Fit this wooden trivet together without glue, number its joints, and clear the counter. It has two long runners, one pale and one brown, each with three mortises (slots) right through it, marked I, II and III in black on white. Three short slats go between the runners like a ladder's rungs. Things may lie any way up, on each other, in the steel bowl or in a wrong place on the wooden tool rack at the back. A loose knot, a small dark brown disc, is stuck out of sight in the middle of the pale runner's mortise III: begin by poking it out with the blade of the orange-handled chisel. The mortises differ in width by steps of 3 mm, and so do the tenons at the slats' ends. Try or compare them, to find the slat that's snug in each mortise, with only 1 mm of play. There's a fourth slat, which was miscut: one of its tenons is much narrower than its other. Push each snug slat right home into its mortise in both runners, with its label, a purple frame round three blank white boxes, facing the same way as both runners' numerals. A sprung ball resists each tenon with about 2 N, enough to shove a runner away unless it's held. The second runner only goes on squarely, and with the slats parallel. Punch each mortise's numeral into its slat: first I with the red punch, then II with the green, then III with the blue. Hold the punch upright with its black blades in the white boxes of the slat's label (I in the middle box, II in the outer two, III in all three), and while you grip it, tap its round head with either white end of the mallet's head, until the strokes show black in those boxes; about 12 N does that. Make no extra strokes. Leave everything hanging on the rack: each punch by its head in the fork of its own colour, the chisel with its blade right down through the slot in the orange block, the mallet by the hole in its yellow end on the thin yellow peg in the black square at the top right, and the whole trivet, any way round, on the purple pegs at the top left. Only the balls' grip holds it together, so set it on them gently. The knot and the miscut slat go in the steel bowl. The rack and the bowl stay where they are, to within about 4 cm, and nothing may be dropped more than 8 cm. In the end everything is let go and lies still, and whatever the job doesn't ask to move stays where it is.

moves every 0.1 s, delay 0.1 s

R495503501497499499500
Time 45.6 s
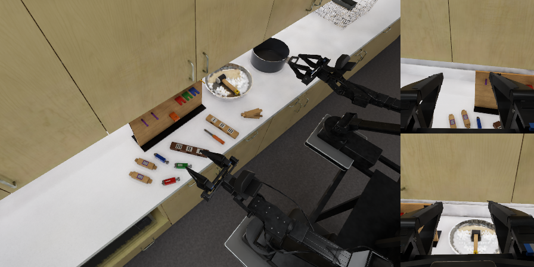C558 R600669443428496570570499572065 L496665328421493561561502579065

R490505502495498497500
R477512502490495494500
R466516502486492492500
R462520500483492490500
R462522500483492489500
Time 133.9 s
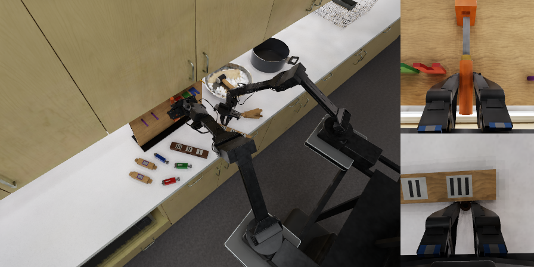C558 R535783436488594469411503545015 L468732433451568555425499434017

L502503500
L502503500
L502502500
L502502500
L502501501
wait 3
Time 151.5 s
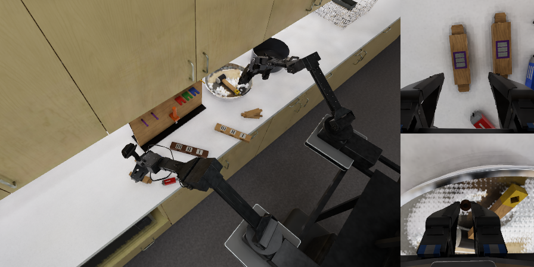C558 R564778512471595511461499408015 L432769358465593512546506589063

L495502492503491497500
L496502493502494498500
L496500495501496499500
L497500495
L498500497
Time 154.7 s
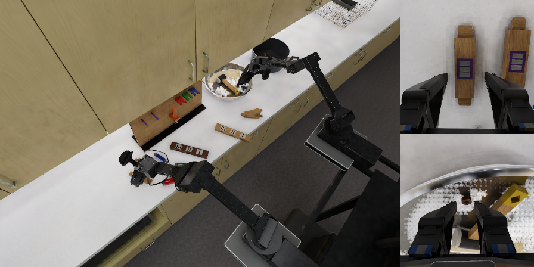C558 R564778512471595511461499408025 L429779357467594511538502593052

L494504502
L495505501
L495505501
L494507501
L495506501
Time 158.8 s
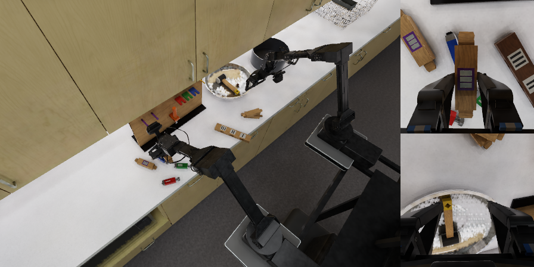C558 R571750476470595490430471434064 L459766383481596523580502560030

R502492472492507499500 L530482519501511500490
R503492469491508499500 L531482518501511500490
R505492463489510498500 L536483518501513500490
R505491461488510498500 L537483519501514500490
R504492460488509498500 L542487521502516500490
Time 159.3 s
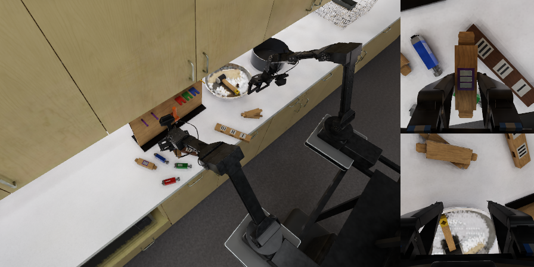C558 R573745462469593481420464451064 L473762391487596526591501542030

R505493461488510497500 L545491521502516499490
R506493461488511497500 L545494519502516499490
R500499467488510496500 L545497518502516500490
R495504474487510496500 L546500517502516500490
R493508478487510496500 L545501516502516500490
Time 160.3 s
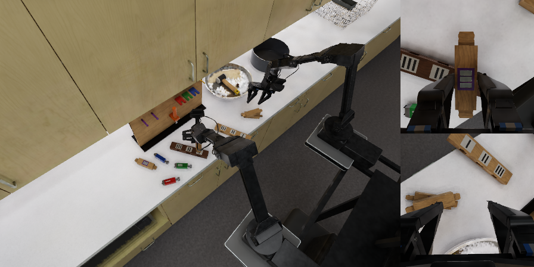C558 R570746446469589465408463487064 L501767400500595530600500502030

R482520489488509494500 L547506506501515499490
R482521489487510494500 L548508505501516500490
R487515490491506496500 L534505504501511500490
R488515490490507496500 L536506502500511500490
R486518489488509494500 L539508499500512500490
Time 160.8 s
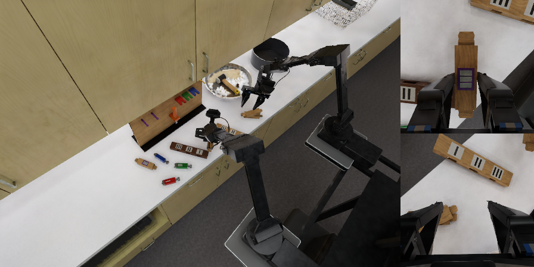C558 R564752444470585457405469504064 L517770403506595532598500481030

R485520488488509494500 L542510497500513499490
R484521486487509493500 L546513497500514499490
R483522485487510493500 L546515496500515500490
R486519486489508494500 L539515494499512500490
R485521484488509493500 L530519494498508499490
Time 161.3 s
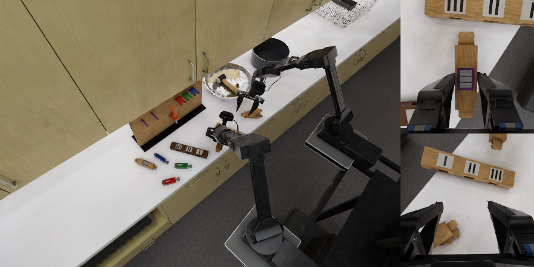C558 R558761441471580447405481524064 L533774403511594532592502460030

R482526482485511491500 L522522495498505499490
R482529480485511490500 L514521495498503499490
R485528481487509492500 L510516497
R489521484490506494500 L509510498
R492518487493503496500 L508505500
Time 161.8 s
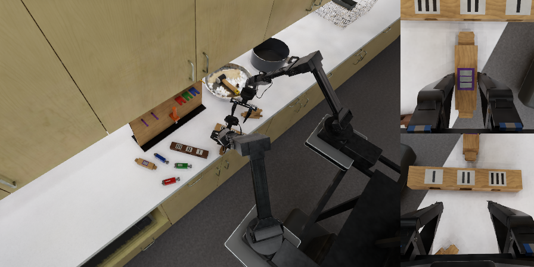C558 R552771436471574439408497539064 L536781402513595530590501457030

R494516489496502498500 L508503500
R496515489497501499500 L508502500
R496513491 L508502500
R496512491 L508502500
R497508493498500499500 L507501500
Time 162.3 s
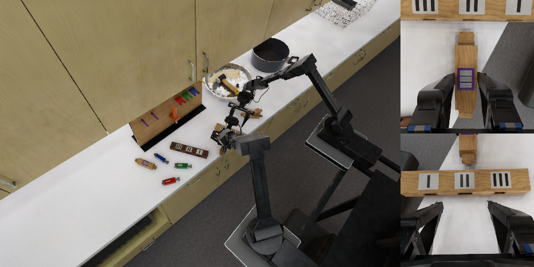C558 R551777433472572437409501542064 L537782402513595530590501457030

R497507493 L504500499
R498508493 L502500499
R498510493
R498508494
R498506494
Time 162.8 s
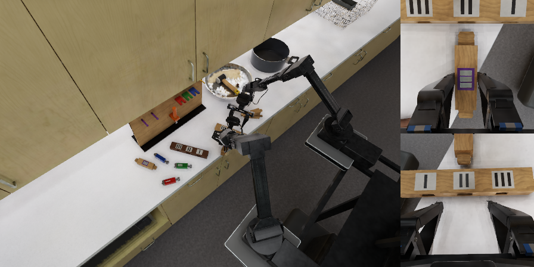C558 R550780432472572437409501542064 L538782402514595530590501456030

R498503495
R499503495
R499502495
R499502495
R499502496
R500501497
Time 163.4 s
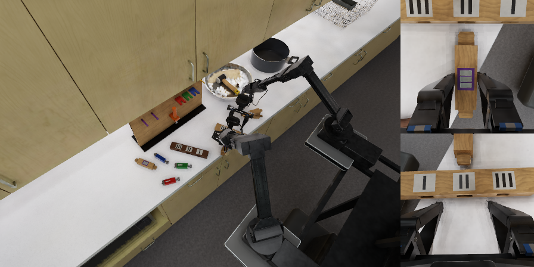C558 R550781431472572436409502542064 L538782402514595530590501456030

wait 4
L500501500
L501501501
L501501502
L502501503
L503502504
L502502504501499500490
L501501503
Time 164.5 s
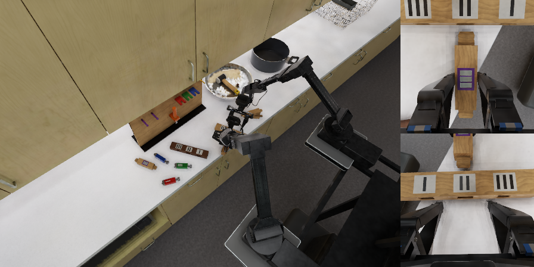C558 R550781431472572436409502542064 L539782402514595529590501456030

L500501503
L500501502
L500501502
hold
hold
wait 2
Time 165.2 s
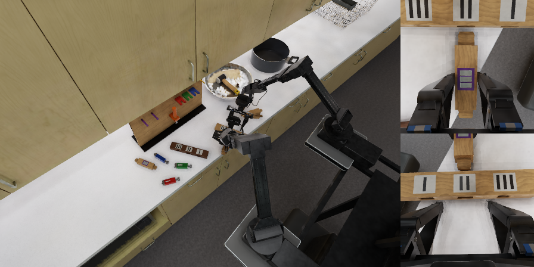C558 R550781431472572436409502542064 L539782403513594530590501457030

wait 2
R498500499
R498501497 L501500502
R497501496 L501501502
R497502494 L502501503
R498502496 L502501502
R499502498 L502501503
L501501503499501501490
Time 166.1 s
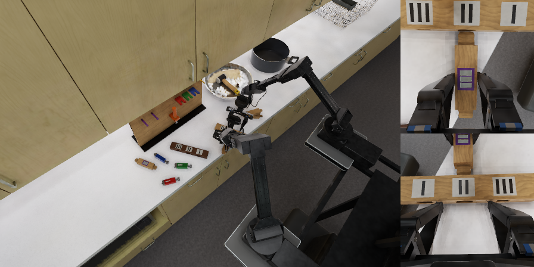C558 R549781429472572436409502542064 L539782404513594531590501457030

L502501503
L502501504
L503500506
L502500505
L503500505
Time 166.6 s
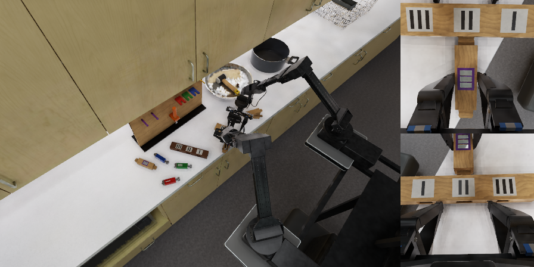C558 R549781429472572436409502542064 L540783406513595530590501457030

L503500506
L503500505
L504500507
R500500498 L505500508
R500500498 L505500508
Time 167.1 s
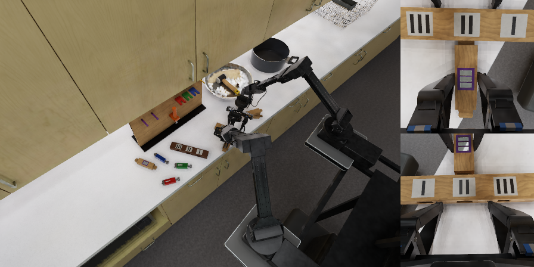C558 R549781430472572437409502542064 L541783408513595529590501457030

R500500498 L506501507
R499500498 L505500507
R500500500 L500500500
R500500500 L500500500
hold
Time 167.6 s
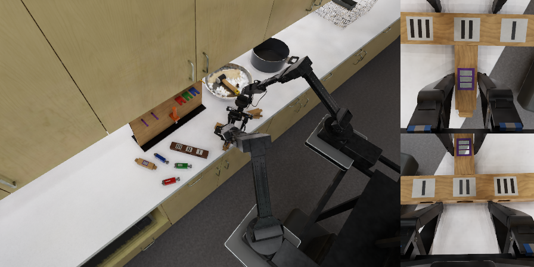C558 R549781430472572437409502542064 L541783410513595529590501457030

hold
hold
hold
L501500500499500500514
L500500500500500500513
L500499500500500500510
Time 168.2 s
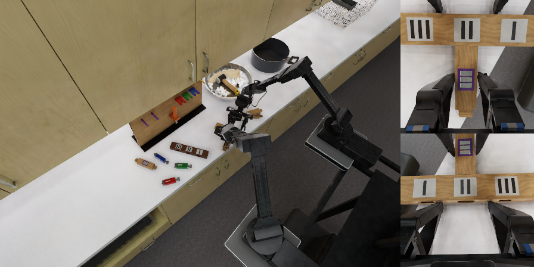C558 R549781430472572436409502542064 L541783410513595529590501457036

R499500503
R500500504
R500499504
R500500504
R500499504
R500499503
R499499503
hold
L500500500500500500474
L500499501500500500474
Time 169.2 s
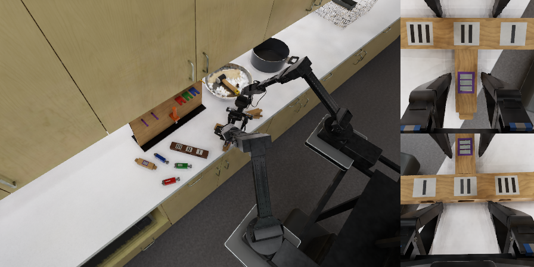C558 R549781429473572436409502541064 L541783410513595529590501457036

L500500499500500500485
L500500500500500500487
L500500500500500500487
L500500500500500500487
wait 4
R501499503 L497498501500501500490
R503499507500500501500 L494497502500503500490
R502499505 L489497504500506500490
R502499503 L482496507501508500490
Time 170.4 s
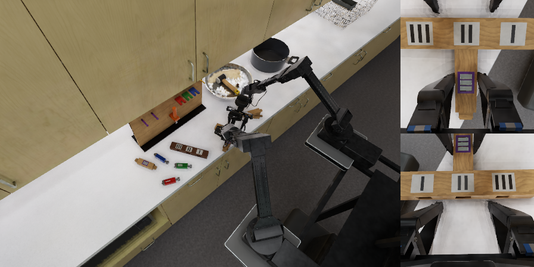C558 R549781431472572436409502542064 L541783410514595528589501454030

R500499500 L476498509501509500490
L474499509501509500490
R501500498 L476499509500509500490
L479500508500507500490
L484499507501506500490
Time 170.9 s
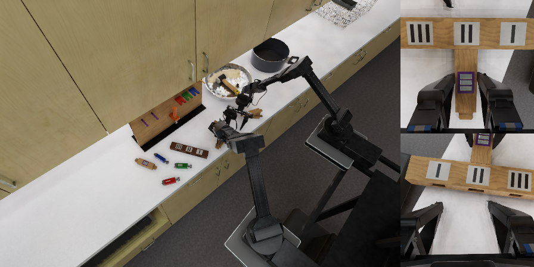C558 R549781432471572436409501542064 L533782412518595525581501441030

L486500506501505500490
L488500506501504499490
L489500505501503499490
L489500504501503499490
L490499505
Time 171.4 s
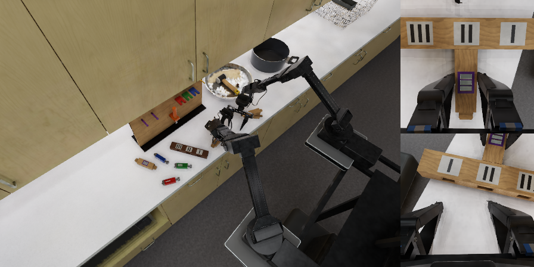C558 R549781431472571436409501542064 L529782414520595524576500435030

L491501504501502500490
L492501505
L494501504
L494500504
L494500503
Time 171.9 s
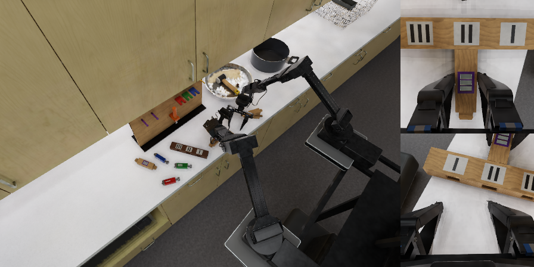C558 R549781431472571436409501542064 L527783414521595524574500432030

L495500502
L495499502
L496500501
L496500501
L497499501
L498500501
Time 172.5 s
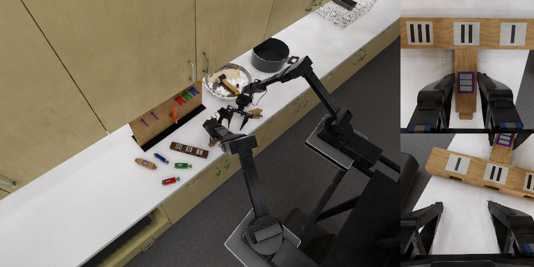C558 R549781431472571436409501542064 L526783415521595524574501432030

hold
hold
hold
hold
L500500500500501500514
L501500500500501500513
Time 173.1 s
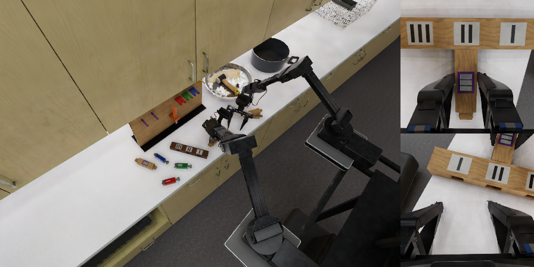C558 R549781431472571436409501542064 L526783415521595524574501433031

L500499500500500500510
hold
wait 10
L497495496
L493490493
L485480488500498500522
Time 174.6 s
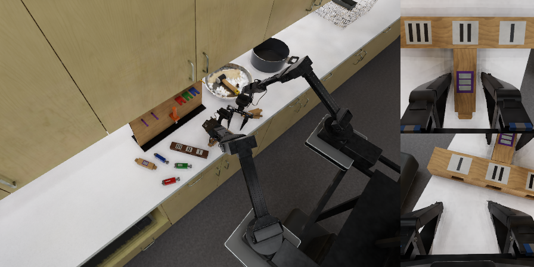C558 R549781431472571436409501542064 L526783414521595523574500432041

L477470486500496501522
L469471486500490502512
L464476488499485503500
L462481490498481504500
L460483491498479505500
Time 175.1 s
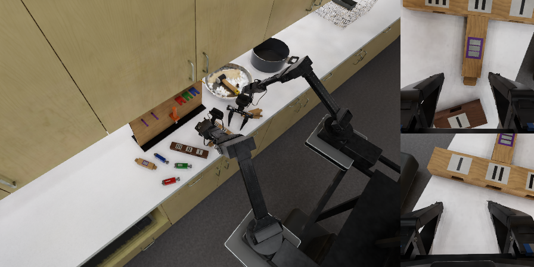C558 R549781431472571436409501542064 L515776407517596523582499443063

L459483490499478505500
L459482490499477505500
L459485490500477505500
L458487490501478506500
L459490489501478506500
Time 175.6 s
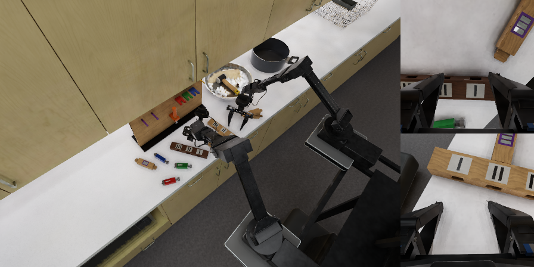C558 R549781431472571436409501542064 L498773402502598522597503476063

L459493488502478506500
L459494488503478506500
L459495487503478506500
L460495487503478505500
L461496487504478505500
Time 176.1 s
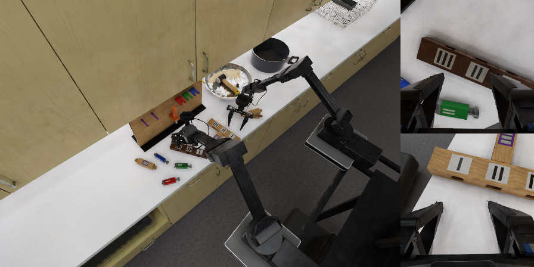C558 R549781431472571436409501542064 L482772396487597521599511511063

L460498486504478505500
L461498486505479505500
L461499485506479505500
L462501484506479505500
L463502482506478505500
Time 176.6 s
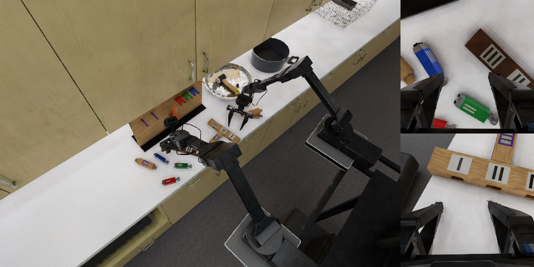C558 R549781431472571436409501542064 L466771390473594521588515546063

L464503481506479505500
L465503481507480504500
L465503480507480504500
L466503480508480504500
L470502482507483503500
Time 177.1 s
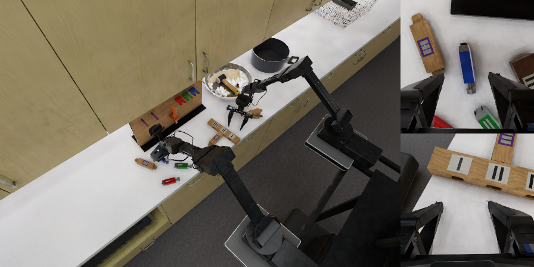C558 R549781431472571436409501542064 L450771382461590519565513575063

L478502487506488503500
L482502490505490502500
L485502492505492502500
L487503492504492501500
L488502493503493501500
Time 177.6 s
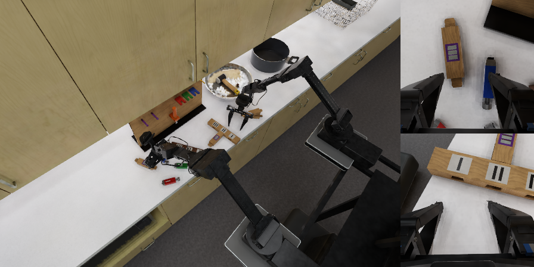C558 R549781431472571436409501542064 L442771377454587519549507587063

L490502494503495502500
L491500497502497502500
L492500497502497501500
L493502495502497501500
L491501495503496501500
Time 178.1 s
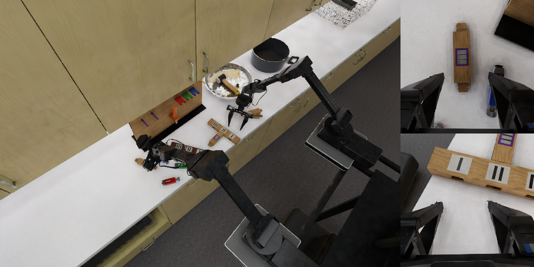C558 R549781431472571436409501542064 L438771375452586518542504591063

L492502495502497501500
L495503496
L497503498
L498501500
L499502501
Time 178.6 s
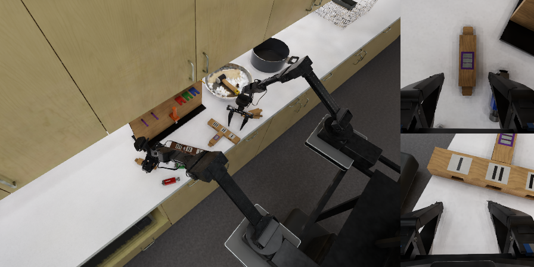C558 R549781431472571436409501542064 L437771373450585518539502592063

L499502501
L499502501
L498500500
hold
hold
L497505502500499500489
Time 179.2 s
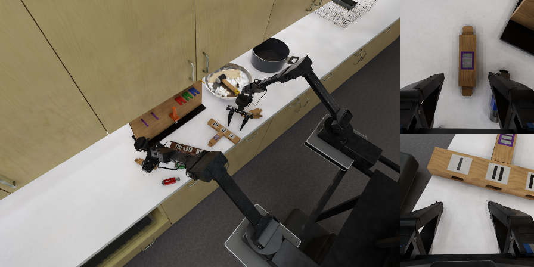C558 R549781431472571436409501542064 L437772373450585519539503592063

L494509504500500500489
L491515505500500500493
L491516505
L492513503
L493511502
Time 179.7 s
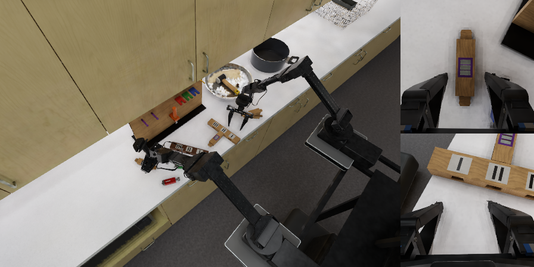C558 R549781431472571436409501542064 L434777375450585519538502592052

L494509502
L495509502
L494507501
L496504501
L496504500
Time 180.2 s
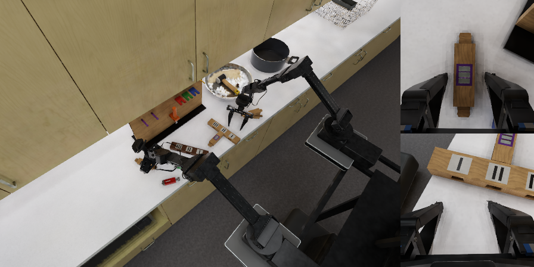C558 R549781431472571436409501542064 L431781376450585519538502592052

L496505500
L496505501
L497503500
hold
hold
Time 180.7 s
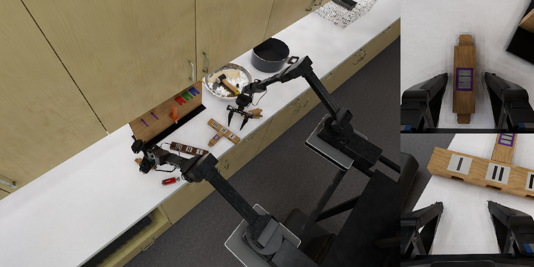C558 R549781431472571436409501542064 L430783377450585519538502592052

hold
L499498500
hold
L500499500500500500464
L500499500500500500464
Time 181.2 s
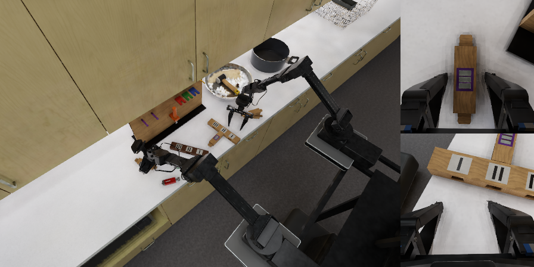C558 R549781431472571436409501542064 L430783377450585518538502592039

L500499500500500500477
L500499500500500500487
L500499500500500500487
L499499500500500500487
hold
hold
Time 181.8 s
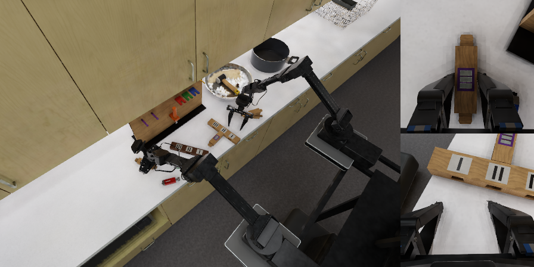C558 R549781431472571436409501542064 L430783377451585518538502592030

hold
hold
R500497498500503501500 L499492500
R501494495500506501500 L500486501
R502488493500511501500 L501476502500501501490
R504485491500515500500 L501466503
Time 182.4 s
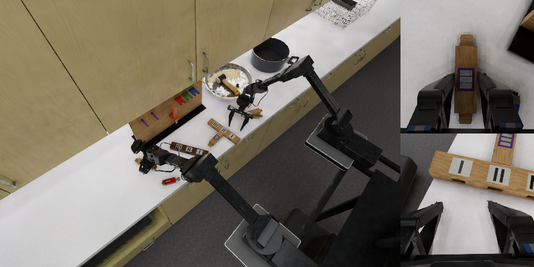C558 R550780430468571437411501546064 L430782376451585518538503592030

R506487491501516499500 L509462506499506504490
R509491491501516499500 L517464510498511506490
R506501493501512499500 L529472514497517508490
R504510494500507499500 L540477520496521508490
R502511495500503499500 L532484518498516505490
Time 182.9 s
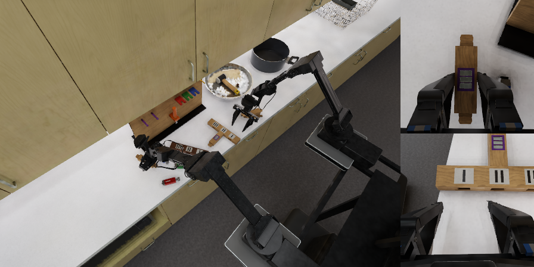C558 R553776427456572446423501563064 L435772376448583521549509587030

R501512494 L533486516498516504490
R501515493 L536487512498517504490
R502514493 L528487510499513504490
R502510494 L534489512499514502490
R502507496 L540490512499517502490
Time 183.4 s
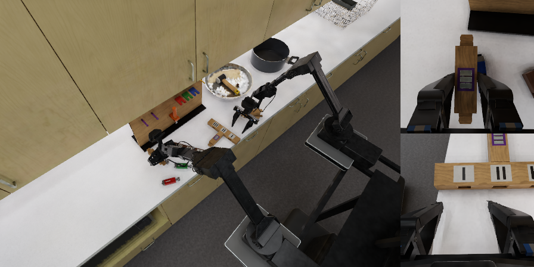C558 R553778427455572447424501565064 L447768380449581529566515573030

R502507496 L539490511499516502490
R502507496 L542492509499517501490
R502507496 L545493507499518500490
R500504498 L545493506499517499490
R500502498 L546494504499517499490
